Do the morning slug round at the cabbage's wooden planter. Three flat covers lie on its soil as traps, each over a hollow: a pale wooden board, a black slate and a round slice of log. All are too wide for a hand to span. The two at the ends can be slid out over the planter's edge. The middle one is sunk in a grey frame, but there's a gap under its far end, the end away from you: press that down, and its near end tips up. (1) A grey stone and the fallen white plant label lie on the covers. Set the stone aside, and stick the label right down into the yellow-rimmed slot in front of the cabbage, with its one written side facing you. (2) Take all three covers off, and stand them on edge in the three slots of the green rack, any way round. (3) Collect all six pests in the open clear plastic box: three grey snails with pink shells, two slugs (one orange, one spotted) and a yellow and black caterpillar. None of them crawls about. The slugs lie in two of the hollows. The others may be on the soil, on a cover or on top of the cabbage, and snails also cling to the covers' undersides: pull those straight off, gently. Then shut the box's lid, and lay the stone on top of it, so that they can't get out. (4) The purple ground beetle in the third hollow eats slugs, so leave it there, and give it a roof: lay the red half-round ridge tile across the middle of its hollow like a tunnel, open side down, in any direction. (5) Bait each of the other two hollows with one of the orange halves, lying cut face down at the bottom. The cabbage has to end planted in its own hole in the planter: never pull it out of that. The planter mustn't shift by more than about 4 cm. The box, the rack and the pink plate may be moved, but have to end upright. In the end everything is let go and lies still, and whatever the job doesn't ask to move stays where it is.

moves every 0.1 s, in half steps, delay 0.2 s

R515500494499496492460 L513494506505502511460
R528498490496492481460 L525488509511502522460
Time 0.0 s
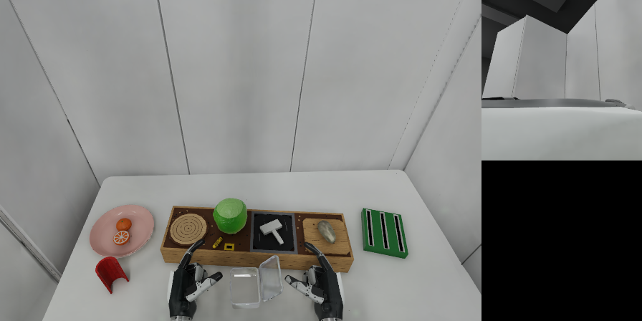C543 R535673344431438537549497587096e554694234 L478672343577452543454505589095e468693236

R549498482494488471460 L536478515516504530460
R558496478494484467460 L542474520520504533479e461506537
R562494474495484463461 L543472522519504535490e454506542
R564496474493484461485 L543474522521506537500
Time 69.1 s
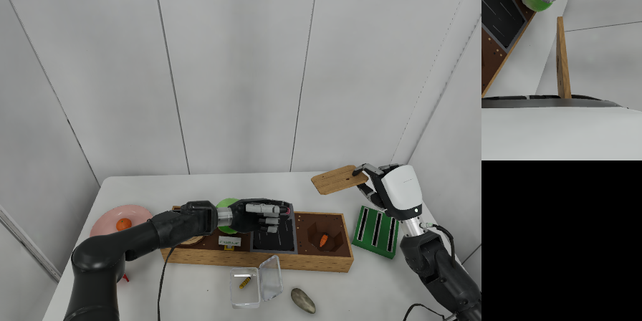C543 R572635382432546558473412538006e624655282 L527642361578457454563548562013e431628319

R533516509502504458500 L474508482534516517500
R533518509502504458500 L474512482532514518500
R533518509502504458500 L476516481532516518500
R531524508502504458500 L477514479532516516500
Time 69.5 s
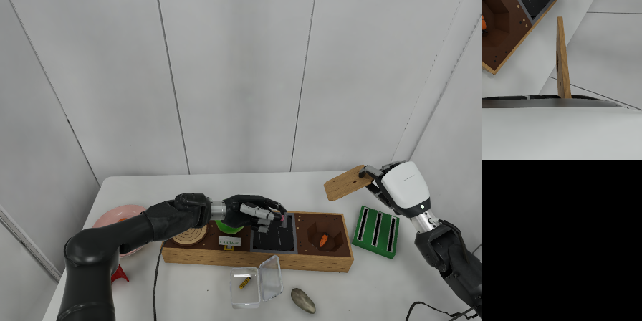C543 R579637384449561561450422537006e629647281 L523645357576480438564541565013e429623320

R531526508502504458500 L477514479532516516500
R527534506501504460500 L477514479532518518500
R525538506501504460500 L477514479532518518500
R524546505499504460500 L477514477534518517500
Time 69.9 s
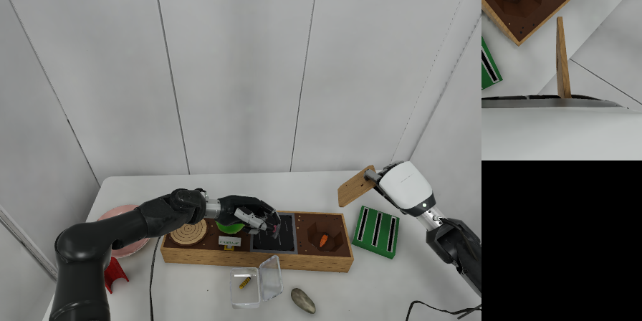C543 R585642385470571564431437537006e632641281 L518650352569504428567535566013e427619319

R524548505499504460500 L477514477534516517500
R523546507501504460500 L477516479532516516500
R523546507503506460500 L479516479532516518500
R524546505501506460500 L481520479532516518500
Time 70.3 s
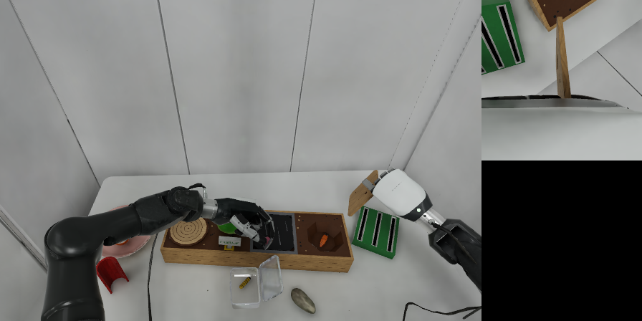C543 R589650386492575566417458537006e633638281 L514655347557530423571530564013e425613319

R524548503501504460500e503486505 L481522477532516516500e485484492
R522556505501504462500 L483528479532514516500e485490492
R522566505501504464500 L484532482532512518500
R512572502499504480500 L484538482532514518500
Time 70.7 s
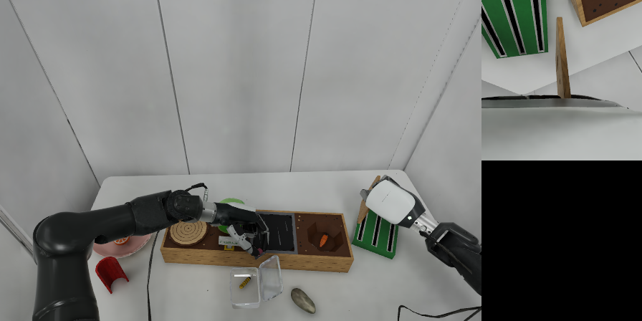C543 R594659388514572568410481539006e633637282 L510661343542554427574525562013e423609318

R502572500499502494500 L485538480532514518500
R496548497 L487536480530514518500
R499530496 L487538480530514520500
R498512498 L489538480532514520500
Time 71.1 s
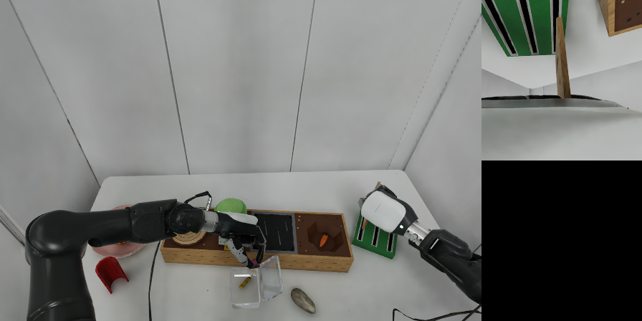C543 R597668389525568569409491541006e631639283 L506669339527574438577522560013e421607317

L489538480532516518500
L489538476532516518500e508496503
L489540476530514520500
L493544475524512515500
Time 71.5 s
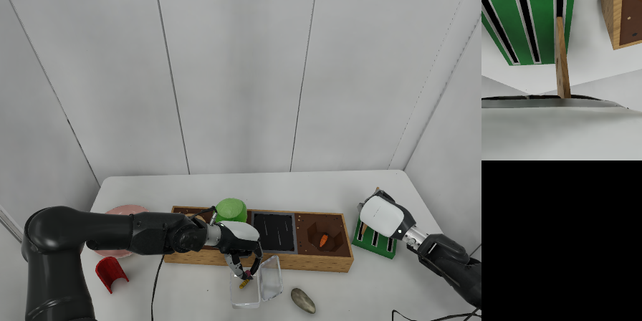C543 R597672388525569567409492542006e631641282 L502678337510589455580520557013e422604317

L497544479518512513500
L500538484513508508500
L500528488507506505500
L501524490e519502509
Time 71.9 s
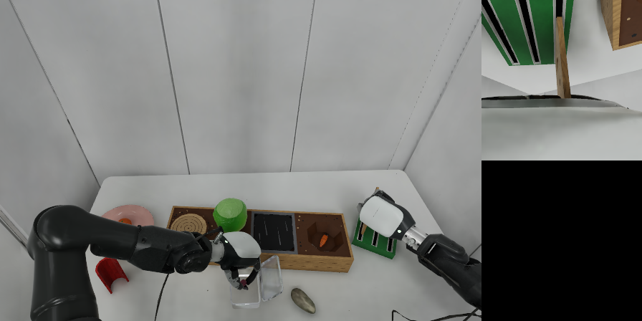C543 R597672388525569568409492542006e631641282 L500686334497596471582519554013e424605318

L503522496e519500509
L502520498
L506514503
L506514503
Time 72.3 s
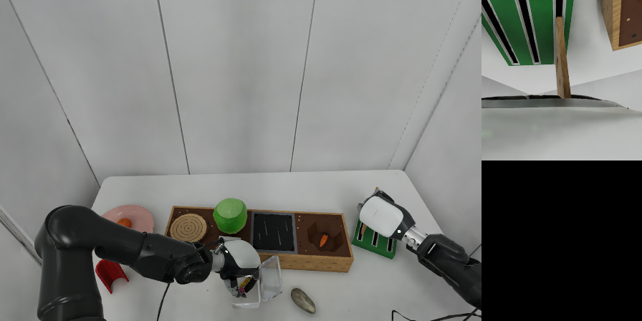C543 R597672388525569568409492541006e631641282 L499691332494596473582520553013e426607319

L504516501
L504516499e515502506
L502512498e517494506
L502504500
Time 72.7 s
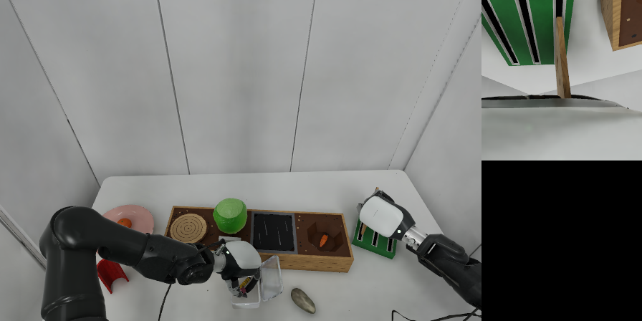C543 R597672388525569568409492541006e631641282 L500693333495596473583519553013e428608320

L505496505
L507494505
L506496503
L504498503
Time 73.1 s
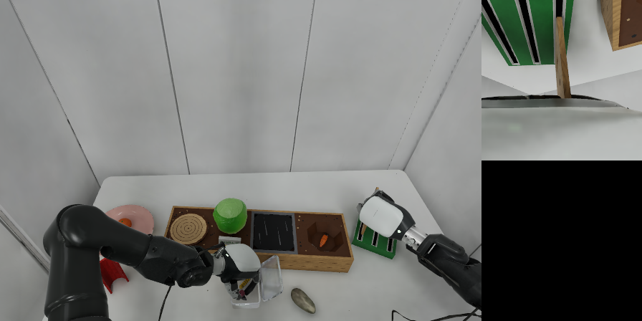C543 R597672388525569568409492541005e631641282 L499695332494596473583520553013e429607321

L504498503
L504498503
L504496503
L504498503
L504498503
L504498503
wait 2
R498506500502496500500 L502498500502500500518
R496514497504492499500 L502498500502500500518
R498524498 L500498500500500500510
R502532498
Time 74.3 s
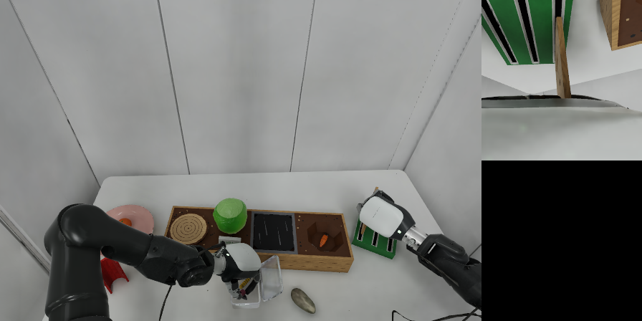C543 R596672388524568569409492539005e631641283 L500695332494596473583520553016e430607321

R502540498 Le516484504
R500544498 Le520480505
R498532498 L500484502
R498516498 L504466503
